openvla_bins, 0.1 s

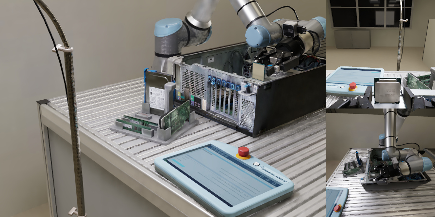R 298 -118 1304, -74 50 -45, -63 -28 72, 55. Camera 567, 0 -93 -37

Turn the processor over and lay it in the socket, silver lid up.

128 128 128 128 128 128 151
